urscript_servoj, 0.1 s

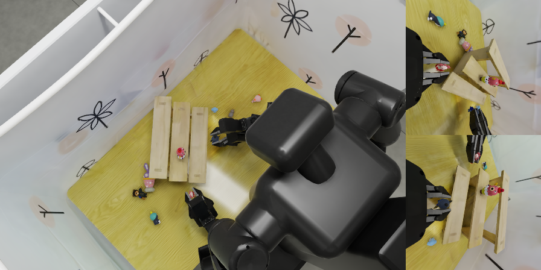R joints 26 -16 32 -129 21 50 27, 258 0 97, 43 56 -71, 79 -61 1, 28. L joints 61 31 -10 -125 14 5 14, 183 204 80, 77 -18 -61, -23 -97 1, 21. Camera 101 225 1349, 16 -16 -98, -72 -69 0
servoj([0.4488, -0.2863, 0.5660, -2.2585, 0.3579, 0.8730, 0.4640]) # right
rq_move(187) # right
servoj([1.0661, 0.5335, -0.1785, -2.1902, 0.2476, 0.0960, 0.2479]) # left
rq_move(204) # left

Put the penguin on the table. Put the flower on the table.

servoj([0.5095, -0.2647, 0.5438, -2.1947, 0.2812, 0.7999, 0.3062]) # right
rq_move(196) # right
servoj([1.0137, 0.4907, -0.2105, -2.0527, 0.2291, 0.0137, 0.2372]) # left
rq_move(212) # left
